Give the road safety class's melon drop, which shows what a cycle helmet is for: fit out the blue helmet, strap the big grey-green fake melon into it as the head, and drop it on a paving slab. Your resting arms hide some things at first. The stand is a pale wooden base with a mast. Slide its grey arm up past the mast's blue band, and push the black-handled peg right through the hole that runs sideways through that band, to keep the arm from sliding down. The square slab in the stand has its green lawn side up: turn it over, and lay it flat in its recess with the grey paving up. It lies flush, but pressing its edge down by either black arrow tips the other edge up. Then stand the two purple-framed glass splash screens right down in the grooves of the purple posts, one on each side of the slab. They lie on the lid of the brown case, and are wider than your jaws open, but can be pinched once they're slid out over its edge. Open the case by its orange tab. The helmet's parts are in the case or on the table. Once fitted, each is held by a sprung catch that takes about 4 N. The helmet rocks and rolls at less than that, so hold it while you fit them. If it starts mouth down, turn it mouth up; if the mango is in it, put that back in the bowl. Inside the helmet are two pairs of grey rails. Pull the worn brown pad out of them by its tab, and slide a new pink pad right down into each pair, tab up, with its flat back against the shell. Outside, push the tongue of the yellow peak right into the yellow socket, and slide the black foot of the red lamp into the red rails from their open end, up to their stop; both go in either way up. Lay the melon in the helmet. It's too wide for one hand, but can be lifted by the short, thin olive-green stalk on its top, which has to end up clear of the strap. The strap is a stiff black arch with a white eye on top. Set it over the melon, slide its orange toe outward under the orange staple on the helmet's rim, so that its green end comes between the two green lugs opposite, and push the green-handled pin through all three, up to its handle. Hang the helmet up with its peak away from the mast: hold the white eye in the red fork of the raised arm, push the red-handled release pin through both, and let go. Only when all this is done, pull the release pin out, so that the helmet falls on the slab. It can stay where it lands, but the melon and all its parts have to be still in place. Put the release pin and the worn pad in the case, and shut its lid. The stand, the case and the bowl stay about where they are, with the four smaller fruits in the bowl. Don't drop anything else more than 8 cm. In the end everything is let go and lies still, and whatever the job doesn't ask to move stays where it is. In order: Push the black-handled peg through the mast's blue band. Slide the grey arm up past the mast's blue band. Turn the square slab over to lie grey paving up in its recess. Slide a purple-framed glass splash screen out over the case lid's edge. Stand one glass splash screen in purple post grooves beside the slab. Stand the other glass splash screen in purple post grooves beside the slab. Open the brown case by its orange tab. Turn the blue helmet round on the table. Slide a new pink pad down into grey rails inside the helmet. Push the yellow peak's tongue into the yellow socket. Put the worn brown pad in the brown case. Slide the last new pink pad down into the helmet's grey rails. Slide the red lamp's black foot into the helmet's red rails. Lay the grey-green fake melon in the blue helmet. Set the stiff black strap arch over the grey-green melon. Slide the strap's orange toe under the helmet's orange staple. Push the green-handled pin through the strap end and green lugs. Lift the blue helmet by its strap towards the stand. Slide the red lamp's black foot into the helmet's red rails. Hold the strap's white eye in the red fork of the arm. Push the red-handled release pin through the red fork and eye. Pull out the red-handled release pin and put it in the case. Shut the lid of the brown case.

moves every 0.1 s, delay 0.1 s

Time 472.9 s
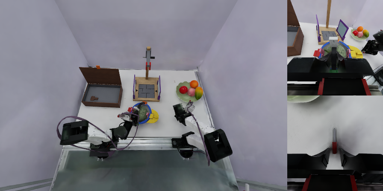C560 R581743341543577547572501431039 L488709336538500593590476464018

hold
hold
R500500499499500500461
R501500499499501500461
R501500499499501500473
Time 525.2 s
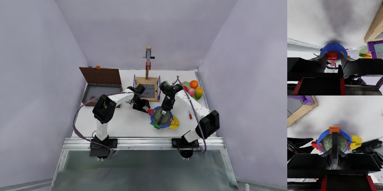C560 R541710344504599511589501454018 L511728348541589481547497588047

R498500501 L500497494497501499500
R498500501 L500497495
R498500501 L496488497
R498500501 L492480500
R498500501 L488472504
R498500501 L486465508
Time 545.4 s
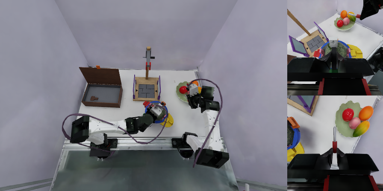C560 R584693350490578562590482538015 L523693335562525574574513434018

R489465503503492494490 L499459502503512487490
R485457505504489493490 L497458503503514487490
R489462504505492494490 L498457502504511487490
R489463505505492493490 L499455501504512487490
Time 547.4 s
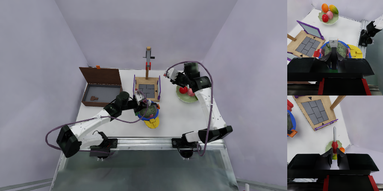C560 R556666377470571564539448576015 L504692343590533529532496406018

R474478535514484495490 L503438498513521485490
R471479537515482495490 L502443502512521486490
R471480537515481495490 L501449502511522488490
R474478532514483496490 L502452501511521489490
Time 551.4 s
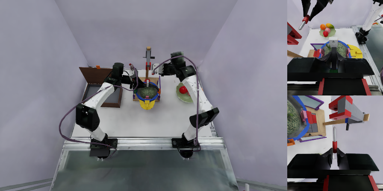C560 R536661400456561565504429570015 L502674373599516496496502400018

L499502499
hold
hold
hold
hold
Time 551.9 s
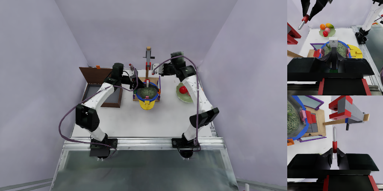C560 R536661400456561565504429570015 L502674373599516496496502400018

L500501501
L500506512
L500510522501501501490
L501514532
L502518542
L501519542
L501516538498502501490
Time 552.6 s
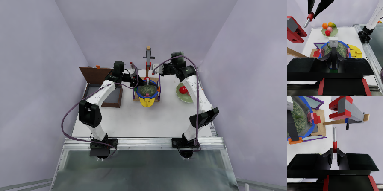C560 R536661400456561565504429570015 L502678382598518498498503400018

L501510531498503500490
L502505528498503499490
L501503524498504499490
L501503522497504499490
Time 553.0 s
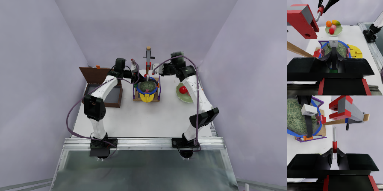C560 R536661400456561565504429570015 L503680391598519500499504400018

L501502520497504499490
L501503516496504499490
L500504511495504498490
L501503509496505498490
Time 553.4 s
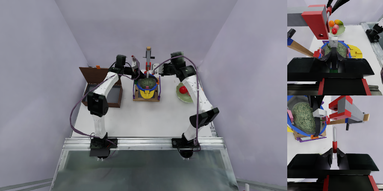C560 R536661400456561565504429570015 L503680399598520500499504400018

L501503507497505498490
L501501507498505498490
L501501507498504497490
L500501507498504497490
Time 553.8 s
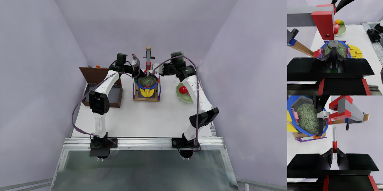C560 R536661400456561565504429570015 L503680402598520500499505400018

L500501507498504497490
L501501506498504497490
L501501502498505497490
L501502499497505498490
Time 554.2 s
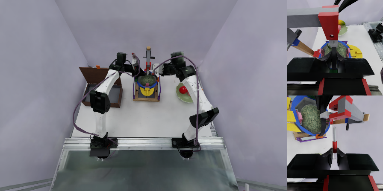C560 R536661400456561565504429570015 L503680404598520501500506400018

L501502499497505498490
L501503499497505498490
L501504498497505498490
L500504498497504498490
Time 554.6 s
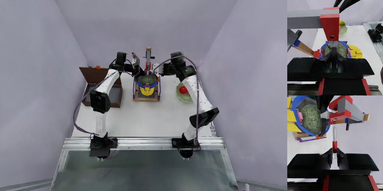C560 R536661400456561565504429570015 L503679404598519499498505400018

L500503498497503498490
L499500498
L500498498
L500498499
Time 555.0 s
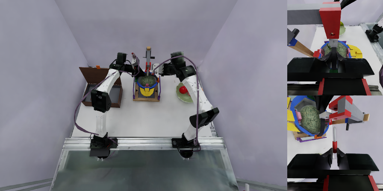C560 R536661400456561565504429570015 L503681404598518496496503400018

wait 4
L500497500
L500495500500499501490
L500493499
L500491499
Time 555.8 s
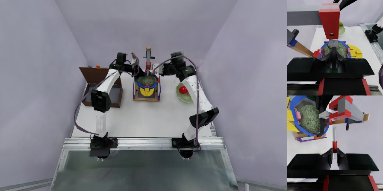C560 R536661400456561565504429570015 L503680403598517496495503400018

L500491499
L500493499
L500494498497499501490
L500496499496499501490
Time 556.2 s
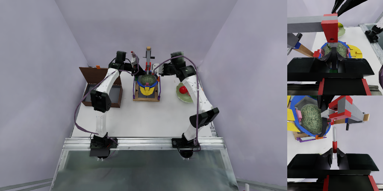C560 R536661400456561565504429570015 L503676403599516496495505400018

L500497499495499501490
L500496498495499501490
L500497499496499501490
L500497499496500502490
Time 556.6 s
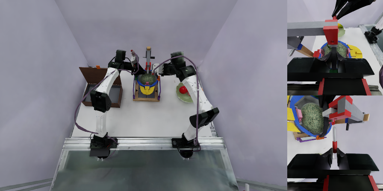C560 R536661400456561565504429570015 L503674403599516496495504400018

L500497499496500502490
L500497498497500502490
L499499497
L500499498498500501490
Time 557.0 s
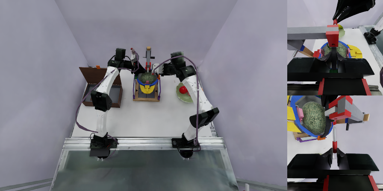C560 R536661400456561565504429570015 L503671403599516496495503400018

L500496500
L500497501501499500490
hold
L500503500
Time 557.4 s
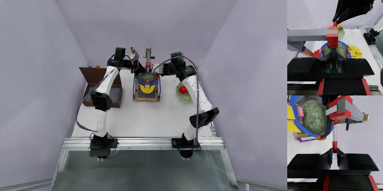C560 R536661400456561565504429570015 L503669404599516496495504400018

L500503500
L500504500
hold
hold
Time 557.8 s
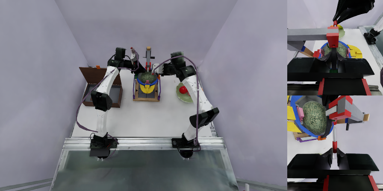C560 R536661400456561565504429570015 L503670404599516496495503400018

hold
L500496499
L500495499
L500495499
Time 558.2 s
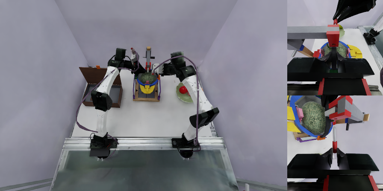C560 R536661400456561565504429570015 L503671404599516496496502400018

L500496499
L500496499
L499496500
L498496500500499500490
L498496500
L498497500
L499498500
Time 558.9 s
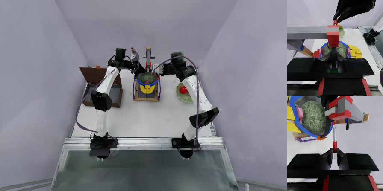C560 R536661400456561565504429570015 L503671404599516496496502400018

hold
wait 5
R497500501500500501490
R494500502
R492500503500500502490
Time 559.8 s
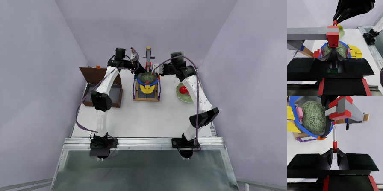C560 R535661400455561565504429570015 L503670403599516496496502400018

R490500504500501503490
R493500505
R492500507501502502490
R492501508501502502490
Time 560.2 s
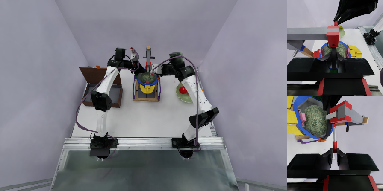C560 R533661399454561565505429570015 L503670404599516496496502400018

R493501508
R496501508
R499501508
R500500507
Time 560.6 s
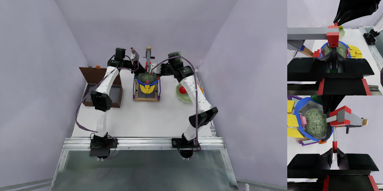C560 R531661399453560565506429570015 L503670404599516497496502400018

R500499507
R500499506
R500499504
R501499502
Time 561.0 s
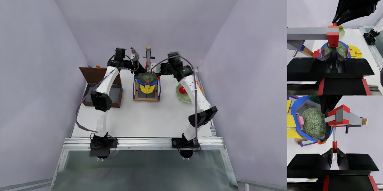C560 R531661401454560566507429570015 L503670404599516497496502400018

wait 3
R499500500
hold
R498500500
R496500500
R495501500
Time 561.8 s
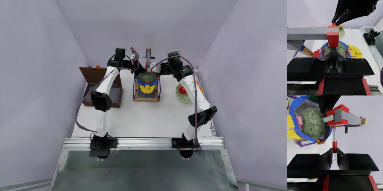C560 R531661401454559566507428569015 L503670404599516497496502400018

R494501500
R495502500
R494502499
R494502498
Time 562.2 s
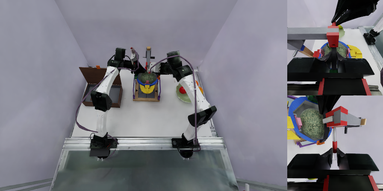C560 R531661402455559567508428569015 L503670404599516497496502400018

R494502498
R494502498
R494502498
R494502498
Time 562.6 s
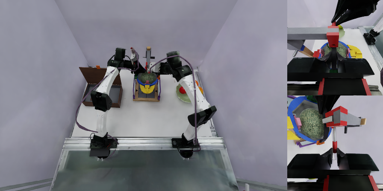C560 R531660402456559567508428569015 L503670404599516497496502400018

R494502498
R495502498
R495503498
R495502498
R495502498
R498502499
R501501501500497501490
hold
R503501501
R505501501500498501490
R503502499
R502502497
R502502497
R502502498
R502502498
R502502497
R502502497
R502502497
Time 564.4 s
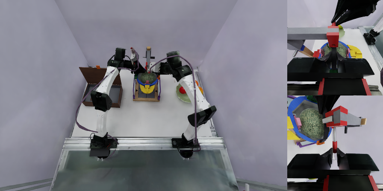C560 R531661402456559567508428569016 L503670404599516497496502400018

R502501497
R502498498
R502497498
R502497498
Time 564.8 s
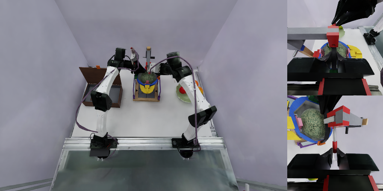C560 R530662401453559566508429570016 L503670404599516497496502400018

R506497500
R507497501
R507497501
R506497500
